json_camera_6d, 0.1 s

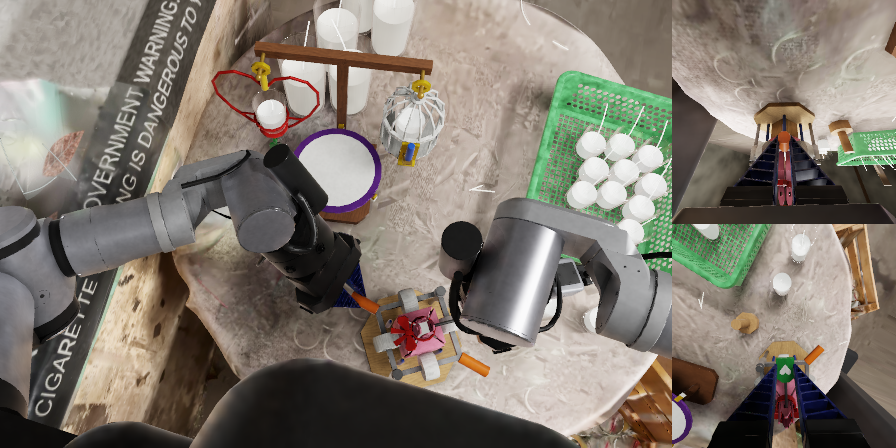R 201 124 743, 21 27 94, 23 92 -31, 25. L 33 116 826, 43 51 74, 50 -82 27, 16. Camera 914, 0 -32 -95
{"right": {"position": [0.201, 0.124, 0.743], "rotation": [0.951, -0.282, -0.129, 0.231, 0.921, -0.313], "gripper": 0.025}, "left": {"position": [0.033, 0.116, 0.826], "rotation": [-0.751, -0.255, 0.609, 0.501, -0.821, 0.274], "gripper": 0.016}}

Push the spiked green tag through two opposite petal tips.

{"right": {"position": [0.193, 0.126, 0.743], "rotation": [0.951, -0.280, -0.130, 0.229, 0.922, -0.313], "gripper": 0.014}, "left": {"position": [0.033, 0.116, 0.826], "rotation": [-0.750, -0.256, 0.610, 0.502, -0.821, 0.273], "gripper": 0.003}}
